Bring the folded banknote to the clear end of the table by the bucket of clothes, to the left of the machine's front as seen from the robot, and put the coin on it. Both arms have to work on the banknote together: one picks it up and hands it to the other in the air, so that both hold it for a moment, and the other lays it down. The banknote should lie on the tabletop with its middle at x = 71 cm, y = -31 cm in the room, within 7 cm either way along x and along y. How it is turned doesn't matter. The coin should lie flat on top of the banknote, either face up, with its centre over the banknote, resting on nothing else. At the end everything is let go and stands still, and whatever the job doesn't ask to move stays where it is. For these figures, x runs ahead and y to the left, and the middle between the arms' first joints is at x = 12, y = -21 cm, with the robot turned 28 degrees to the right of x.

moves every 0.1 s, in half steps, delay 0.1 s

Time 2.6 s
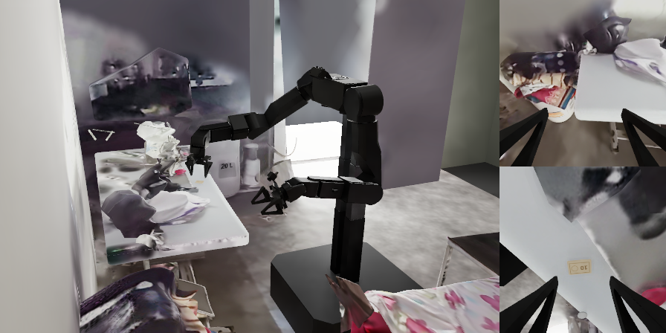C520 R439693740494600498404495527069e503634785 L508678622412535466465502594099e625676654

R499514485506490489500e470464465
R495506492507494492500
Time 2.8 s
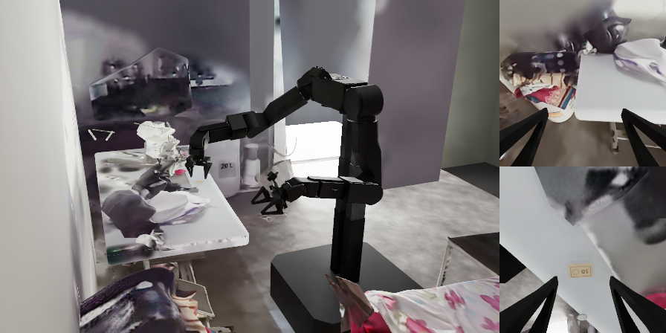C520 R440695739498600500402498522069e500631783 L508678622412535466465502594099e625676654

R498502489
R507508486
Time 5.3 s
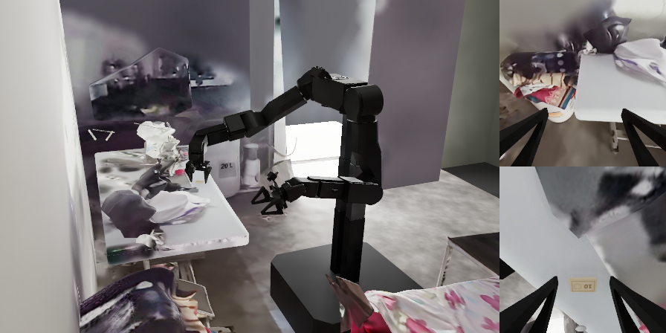C520 R440700736499600500402499520069e499630779 L508678622412535466465502594099e625676654

R503510503
R505510504
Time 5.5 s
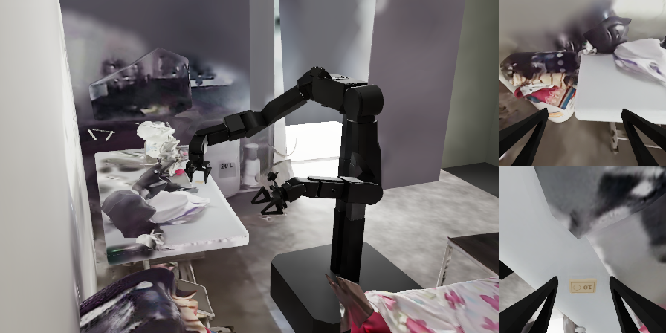C520 R440700736499600500402499520069e499630779 L508678622412535466465502594099e625676654

R505510504
R505510504
R505510504
R505512504
R505510504
R505512504
R505512504
R505510504
R505510504
R505510504
R505512504
R505510504501500498460
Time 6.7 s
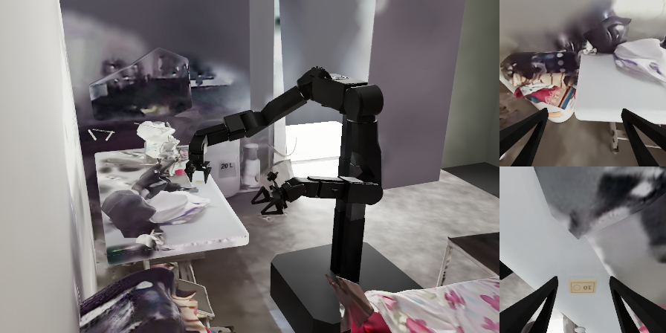C520 R440700736499600500402499520069e499630779 L508678622412535466465502594099e625676654

R505510504501500498460
R507512505503500497472
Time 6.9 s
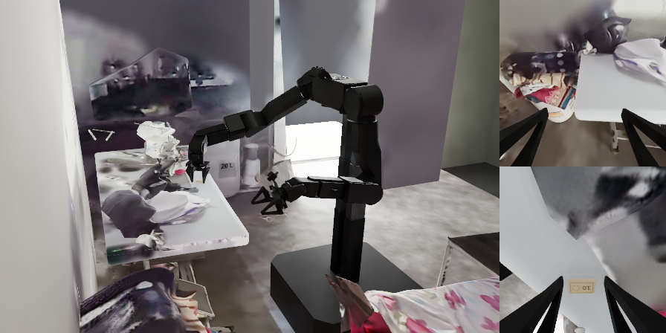C520 R440700736499600500402499520036e499630779 L508678622412535466465502594099e625676654

R503504503501500498491
R503506503501500498491
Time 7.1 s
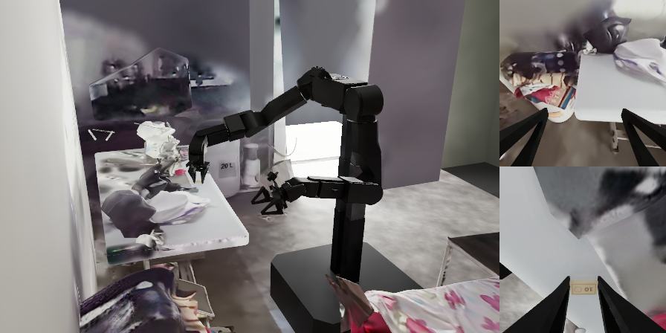C520 R440700736499600500402499520036e499630778 L508678622412535466465502594099e625676654

R501506503501502498491
R503504503
R503504503
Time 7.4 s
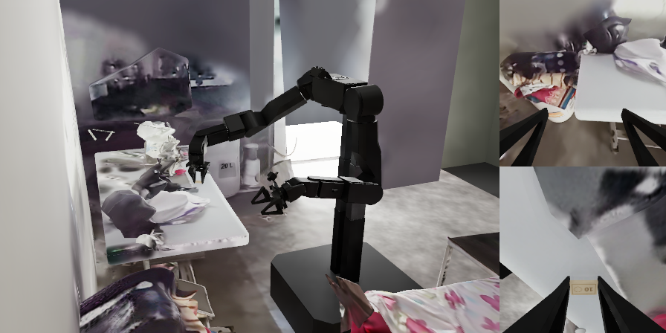C520 R440700736499600500402499520036e499630778 L508678622412535466465502594099e625676654

R506500502 L497500507
R509494503 L493502514
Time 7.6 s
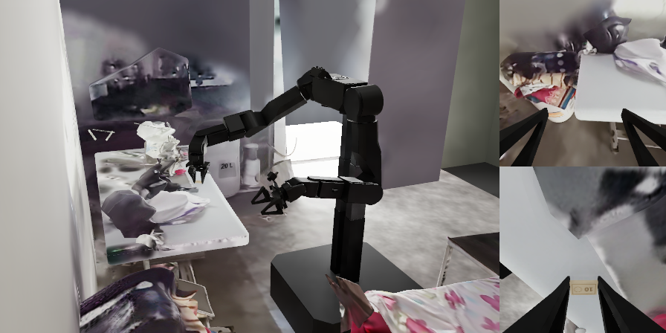C520 R440700736500600501402499520036e499630778 L508678622413535466465502594099e625676654

R517482500 L484502530499502504492
R520474497497502503490 L477506549500502504492
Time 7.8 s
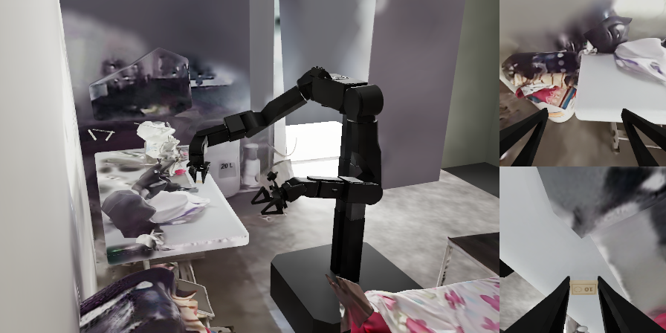C520 R443700735502600502402501520036e500632779 L508677623412533466465503593095e624677655

R521462478493510506490 L469514565502502505491
R519448471495516509490 L464516574502504505495
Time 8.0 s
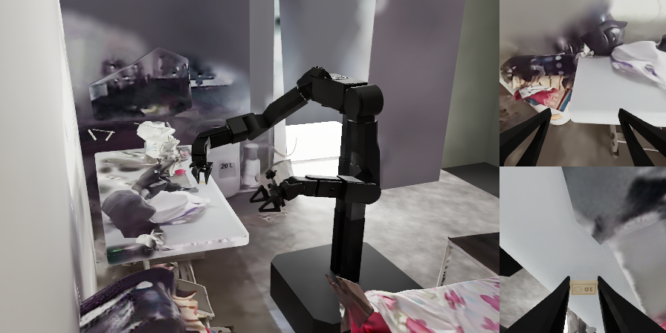C520 R447700733503600502403502524036e503636780 L505677628411530465464503593089e623677659

R518442447491524512490e516516521 L461520582502504505492
R521444427489530513490e512512509 L459516581500504506495
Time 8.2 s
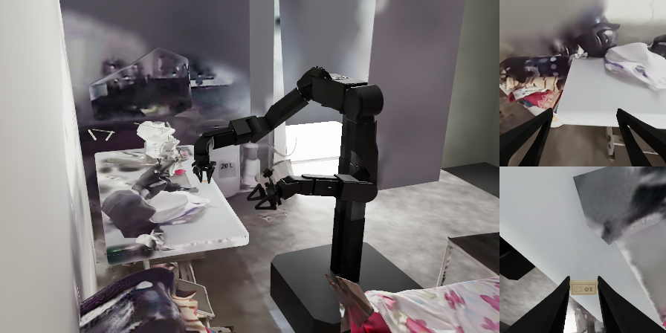C520 R449697729502600500405502532036e504638781 L503678634411529466465503594085e621678662

R527454416494530515490 L457516586500504504493e468504522
R535466400491536514490 L456514584500504504495e465502513
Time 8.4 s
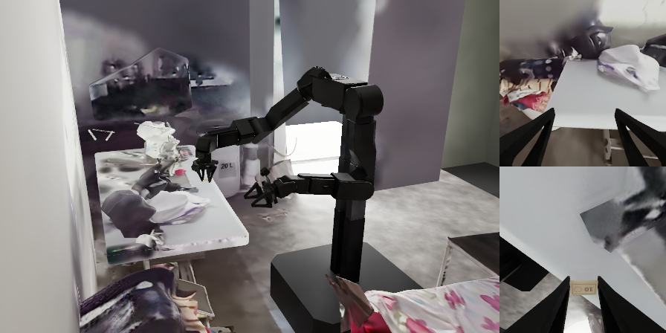C520 R450693724498600499411498546036e506640781 L499679641410527466465502594080e619678666

R546470376486538510490 L453512587498508506493
R544462371487536512490e491502439 L457514582500504506495
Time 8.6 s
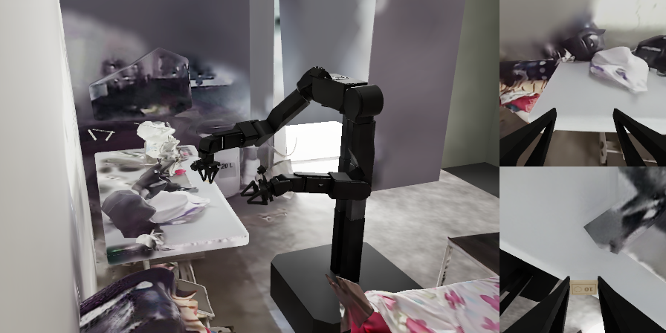C520 R454692716495600498421498561036e507643778 L496680648409524466466502594075e616678668

R538460382491536514490 L456516590502504505493
R532458386491536514490 L456516588500504504495e455498507
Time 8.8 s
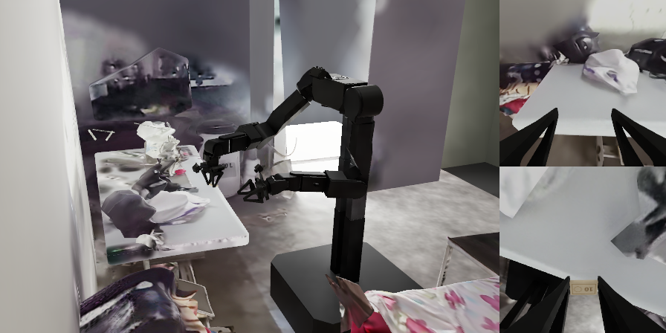C520 R460692703490599498435496576036e508645770 L491681658408520467467501594069e611678672

R534456380488536510490 L457514580498504506495e452498493
R534458387489534511490e494486408 L456512584494510504500
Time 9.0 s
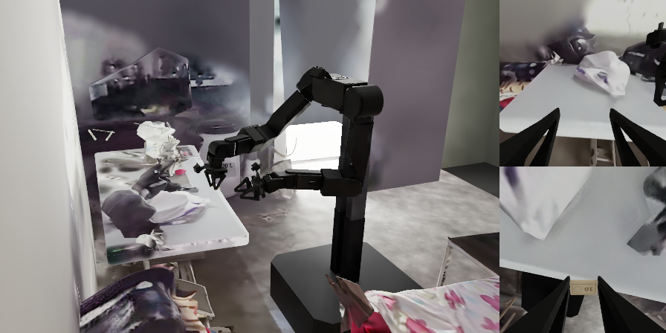C520 R462690694488599496446497584036e508646763 L488680664407518467466499594066e608678674

R521462410492528510490 L469518561497504501500
R515468425493524508490 L471516562501504503500e461496502
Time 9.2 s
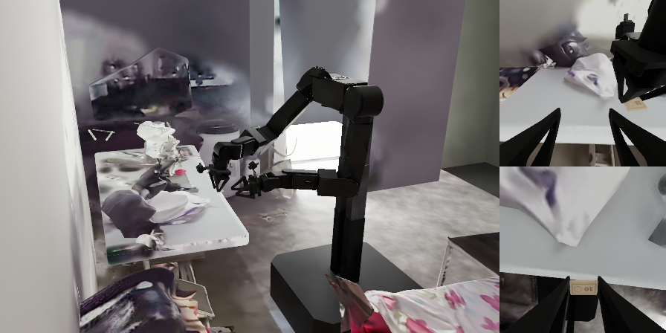C520 R467687683484599494457498590036e508645755 L485682669407515468467501595065e605678674

R507480453496520505490 L476508547e461496483
R503484469497512503490e483470472 L479504535496506500500
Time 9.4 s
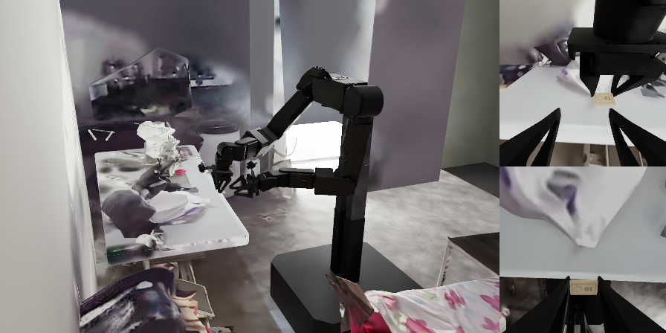C520 R469686677482598494465499594036e509645748 L482682675406515468467498595065e602678675

R492484488499506504490e478470492 L495508509
R483480500504498508490 L497508509e492500488
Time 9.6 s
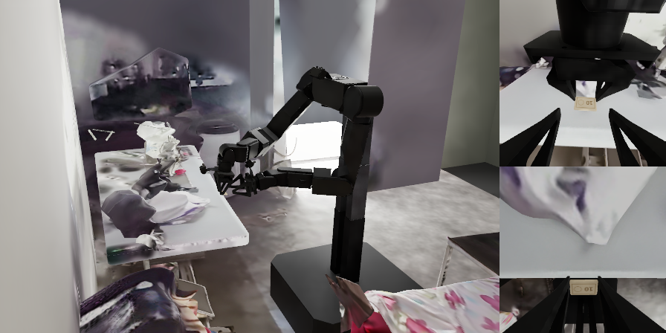C520 R471685673482598494468500595036e508643745 L481683677406514468467499594065e599677674

R483484504 L496500505e492500488
R485488507 L495502502
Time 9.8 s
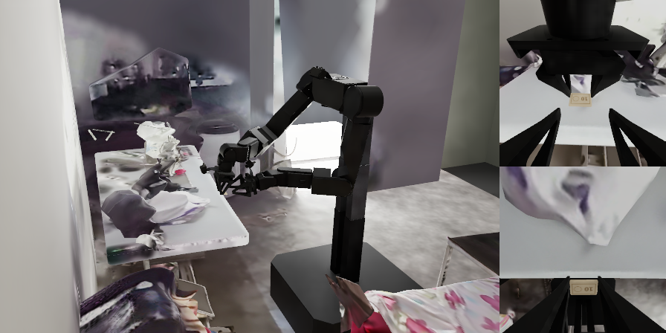C520 R471685673482598494468499595036e507642744 L481683678406514469468499595065e599677674

R485486507 L496500500
R485486507 L495500502
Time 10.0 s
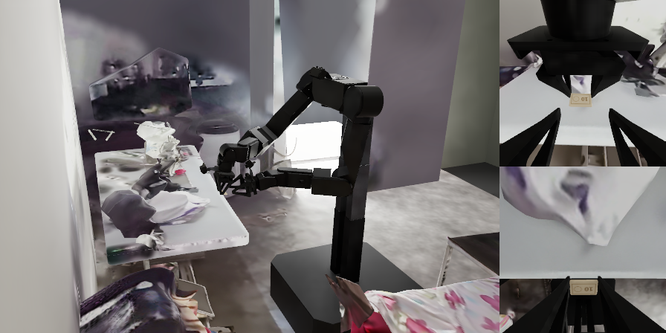C520 R470685673481598494468499595036e507642744 L481683678406514469468499595065e599677673

R489486502 L497500501
R492488499
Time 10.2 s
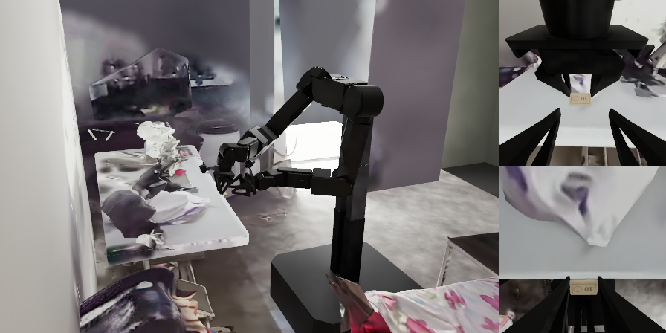C520 R470684673481598494468499595036e507642744 L480682678406514469469499595065e598677673

R496494500 L500504500
R497496501 L501504498
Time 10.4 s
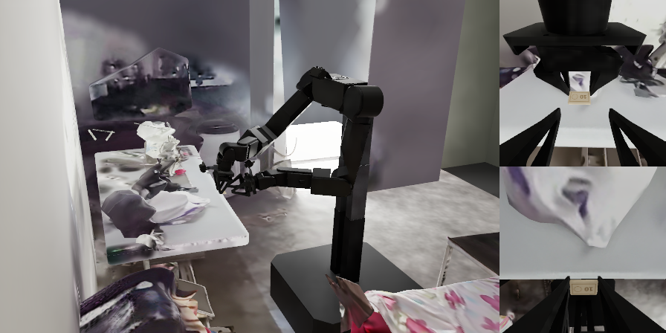C520 R469684673480598494468499595036e507641744 L480682678406514469469500595065e598677673

hold
hold
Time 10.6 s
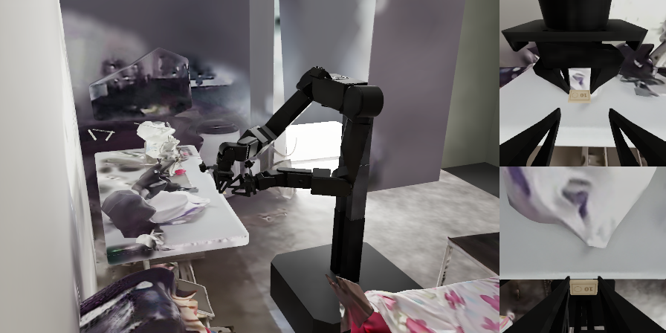C520 R469684673480598494468499595036e507641744 L481683678406514469469500595065e598677673

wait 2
L493500497
L488500493
L481502487
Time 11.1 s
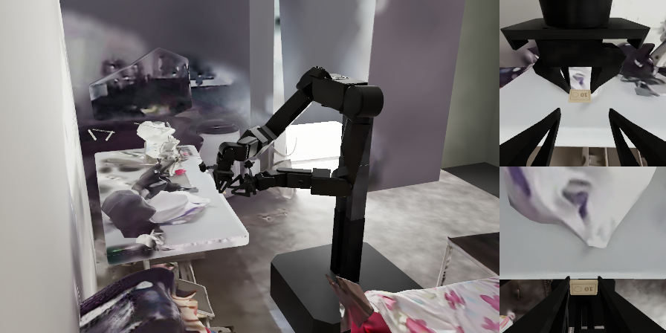C520 R469684673480598494468499595036e507641744 L480683678406514469469500595065e597677672

L480502484e471494464
L483504483e471494457
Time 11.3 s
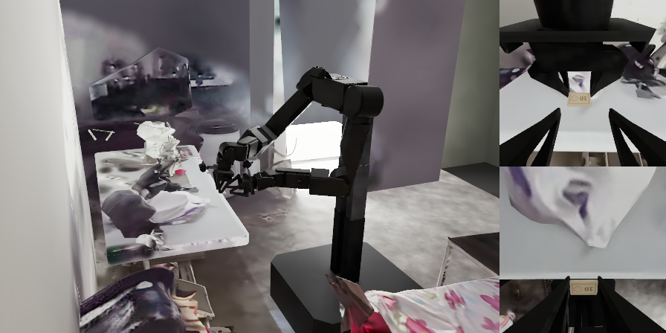C520 R469684673480598494468499595036e507641744 L478683676406515469468498595065e595677669

L483500489493502502500
L489504496
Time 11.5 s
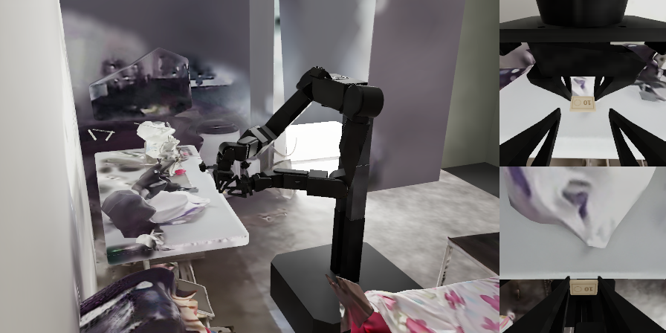C520 R469684673480598494468499595036e507641744 L476682674406513469469501595065e592676666

L490508498
L487504495e479494475
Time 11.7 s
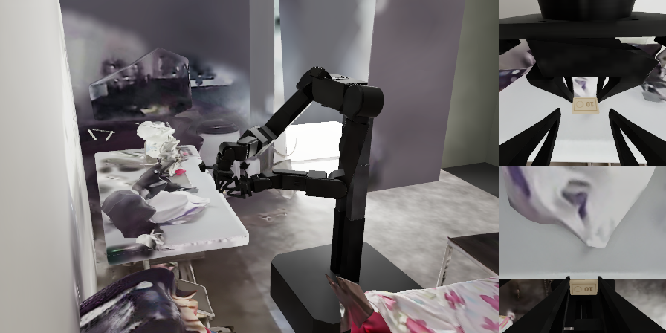C520 R469684673480598494468499595036e507641744 L475684674406513469469501595065e592676666

L488498493e477492470
L492494499
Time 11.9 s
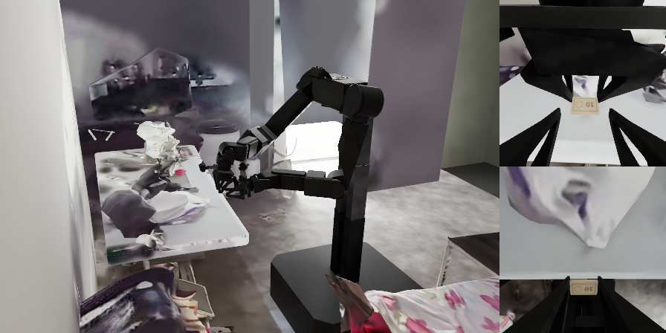C520 R469684673480598494468499595036e507641744 L474683674406513469469500595065e589675664

hold
L501506503
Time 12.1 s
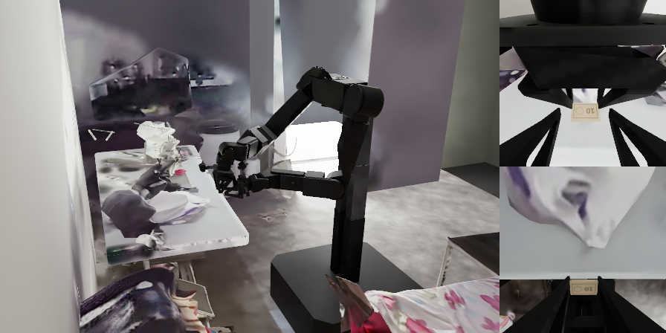C520 R469684673480598494468499595036e507641744 L473683674406513469469501595065e588675662

L501506503
L501504503
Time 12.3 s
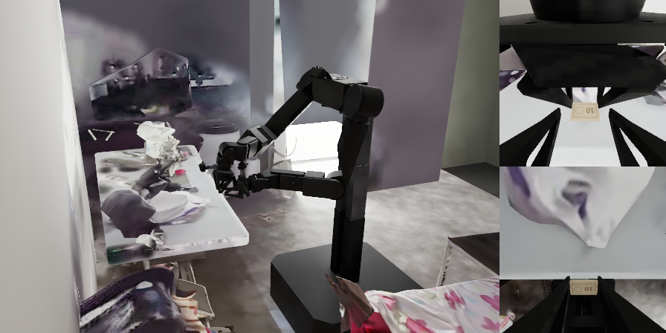C520 R469684673480598494468499595036e507641744 L473683674406513469469501595065e588675662

hold
hold
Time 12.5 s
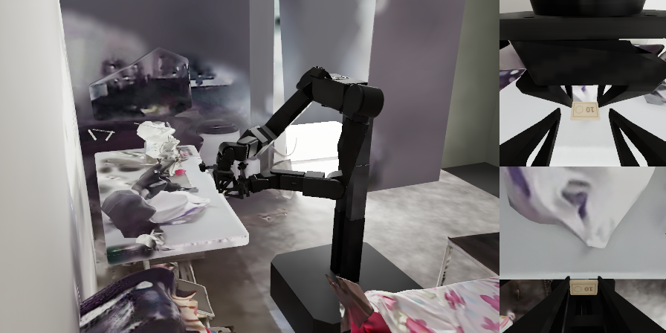C520 R469684673480598494468499595036e507641744 L473683674406513469469501595065e588675662

L499500502503500499462
L500500500503500499462
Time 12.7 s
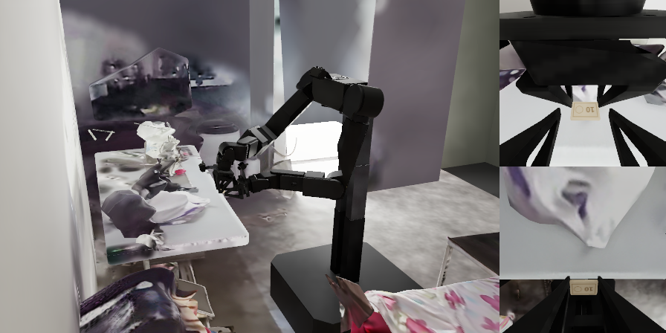C520 R469684673480598494468499595036e507641744 L473683674406513469469500595050e588675662

L501498498500500500476
L501498498500500500491
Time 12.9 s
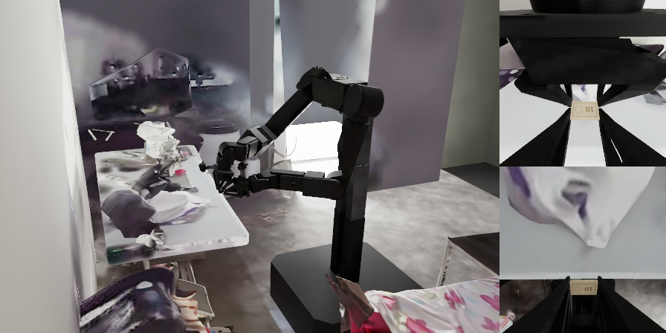C520 R469684673480598494468499595036e507641744 L473683674406513469469500595036e588675662

L500496500500500500491
L500496500500500500491
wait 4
R500502500500500500533
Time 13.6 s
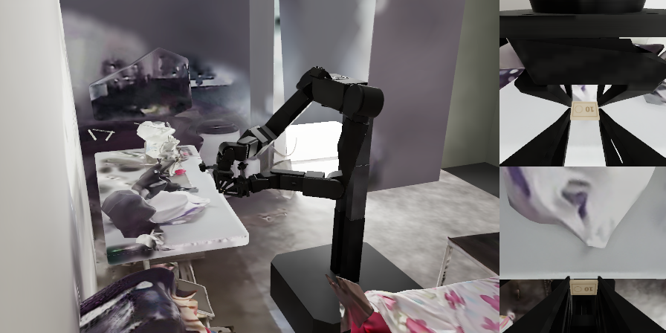C520 R469684673480598494468499595036e507641744 L473683674406514469469500595036e588675662

R500502500500500500533
R500502500500500500523
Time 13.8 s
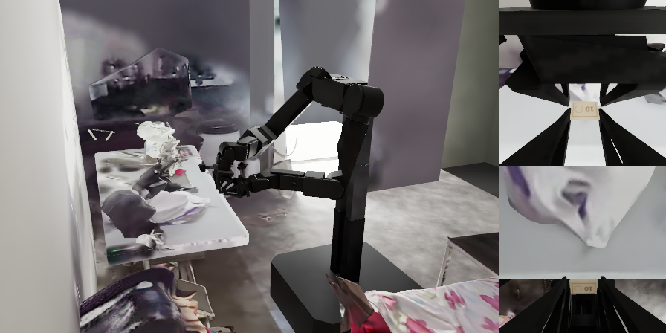C520 R469684673480598494468499595054e507641744 L473684674406515469469500595036e588675662

R500502500500500500505
hold
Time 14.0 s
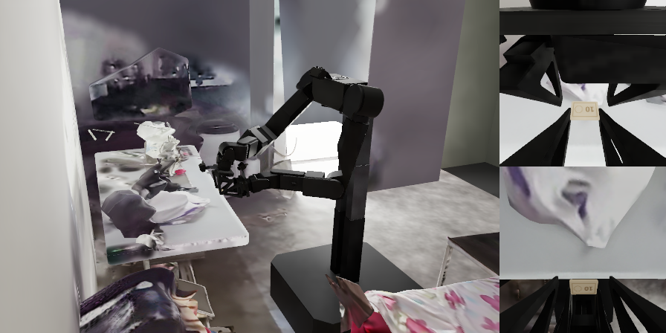C520 R469684673480598494468499595067e507641744 L473684674406515469469500595036e588675662

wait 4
R502500501 L502504501
R502498501 L502506501
R501494503 L503510499
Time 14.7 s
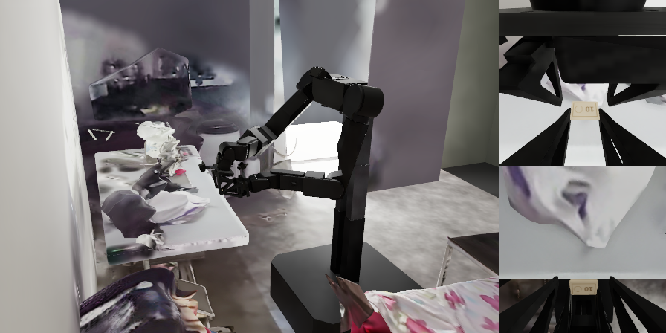C520 R469684673480598494468499595067e507641744 L473683674406514469469500595036e588675662

R500490504e478470509 L504514500e497498484
R496488518500498500500e469464525 L509524488502502494490e500496470
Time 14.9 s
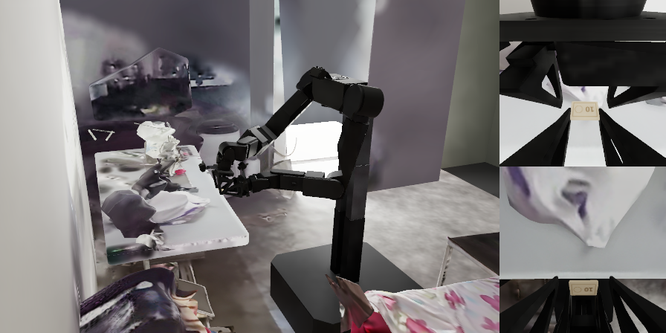C520 R471684673484598492470502595067e505640745 L474684674406514468468498595036e588675661

R484482537505494504500 L508528479499506491490
R487492559501498498500 L508520456500504487490
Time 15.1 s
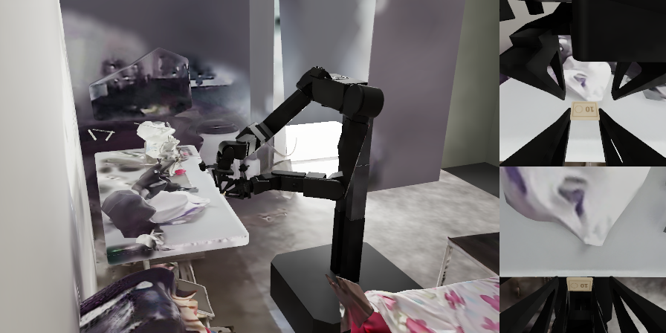C520 R468682677481598494468499595067e503637749 L475688672406517470469500595036e589675658

R491502576502498494500 L506514449503506486490
R490510601503496493500e480478599 L506500432505506487490
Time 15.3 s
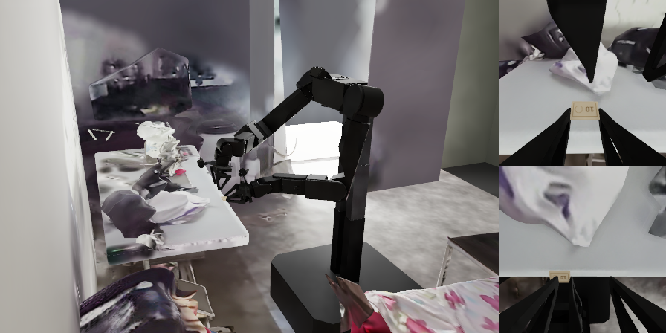C520 R467681682482598495468499595067e502636753 L477691670407523472472501596036e590675655

R491518616502496490500e484474611 L505494419506506483490
R478514633508496496500 L503488412504506484490
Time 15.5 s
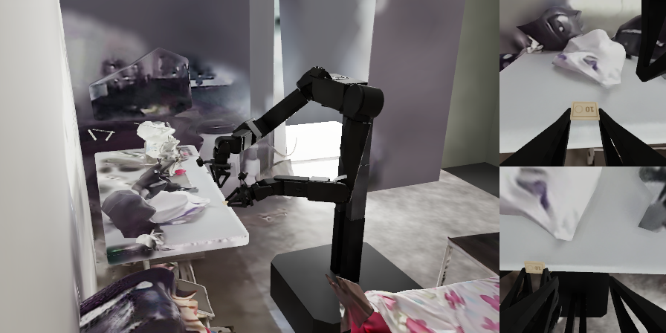C520 R466684692487599494467501594067e500635763 L478694664408531476475501597036e592674649

R483510622503496493500 L501486411504506484490
R491514616502496490500 L501490423506506485490
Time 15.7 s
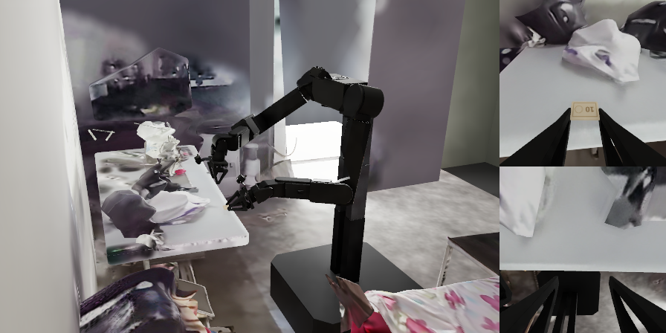C520 R463684706488599497465499594067e500633775 L479695656410539479478501598036e593672642

R493522623504498489500e510466600 L501490430503504491490
R487518626503498491500e507454596 L499496446503502493490
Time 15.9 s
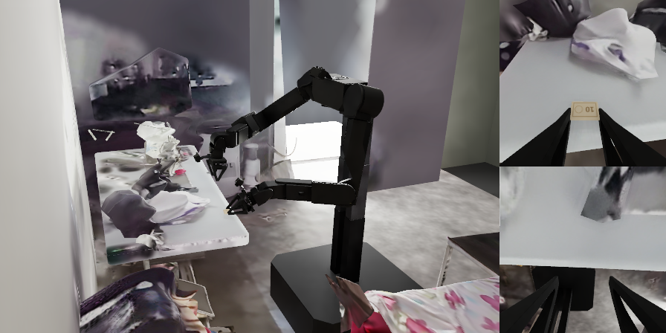C520 R462687720495600495465503594067e501630788 L480696648413546483481501598036e594670634

R478512633508496495500 L500502455502502494490
R480512623505498493492 L494506470
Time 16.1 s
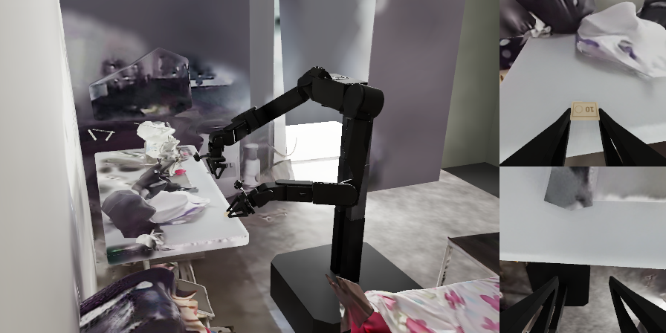C520 R460688730496600498463500593067e502627795 L480696645413547484482500598036e595669632

R477518619502500494492 L496510471
R477528624503502493492e519466563 L495516479
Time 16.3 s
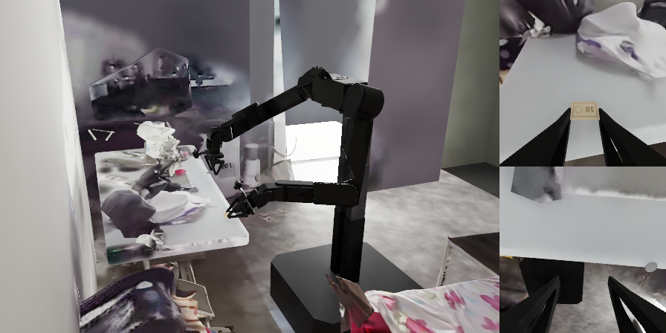C520 R457688743497600498459501591059e505623804 L479697644413547486484500599036e595668631

R475532631507506494500e517464553 L497518480
R472526615510504497500 L496512482
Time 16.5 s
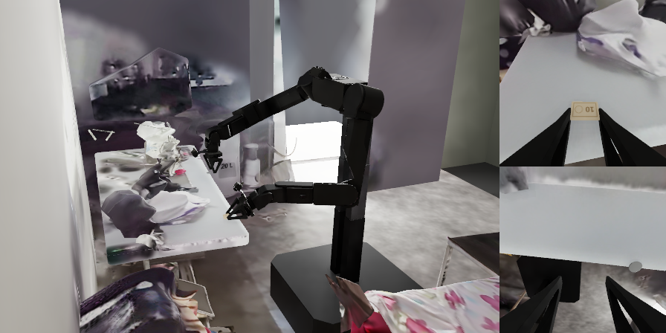C520 R455692756499600499460501591057e507620810 L479698643413548485484500599036e595668631

R474518588503504497500 L496508483
R484514556 L497506484
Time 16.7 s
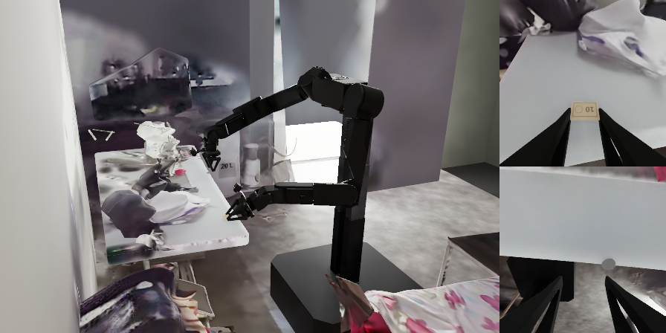C520 R453693763500600500460500592057e508618812 L479698643413547485484500599036e595668630

R488512543 L499506485
R495508524 L500506487
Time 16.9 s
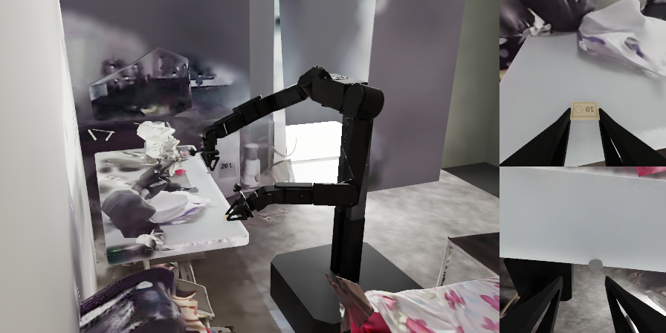C520 R451694768500600500460500592057e508617814 L479698643413547485484500599036e594668630

R500506511 L500506487
R502504505 L500506487
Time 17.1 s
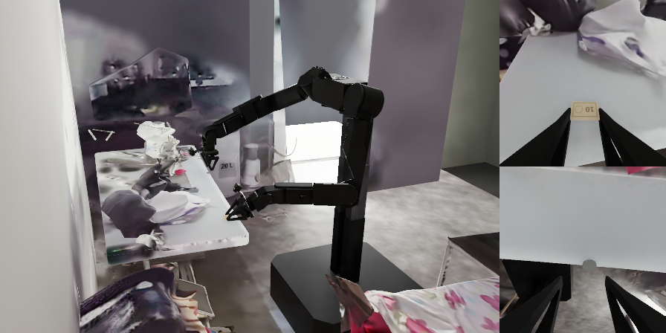C520 R451694769500600500460500592057e508617814 L479698643413547485483500599036e594668630

R503504503 L500506487
R503504503 L501506492
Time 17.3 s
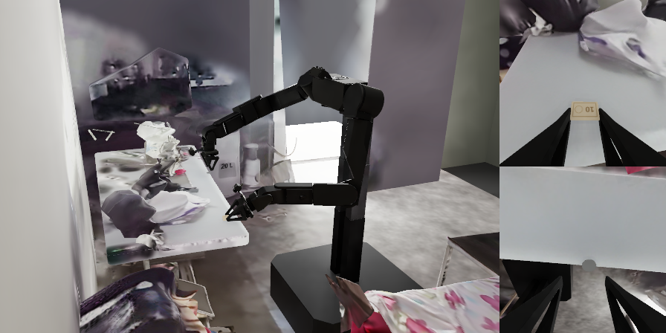C520 R451694769500600500460500592057e508617814 L479698642413547485483500599036e594668630

R501504503 L502506494
R500502504 L501506496
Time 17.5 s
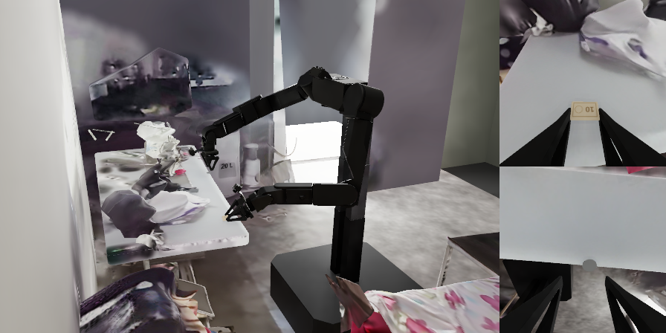C520 R451694769500600500461500592057e508617814 L479698642413547485483500598036e594668630

L501506496
L503504497
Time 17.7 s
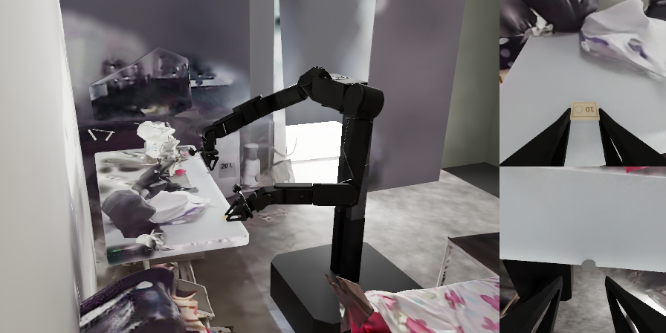C520 R451694770501600500461500592057e508617814 L478698641413547485483500598036e594668630

L503504499
L503504499
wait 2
L501502498499500497525
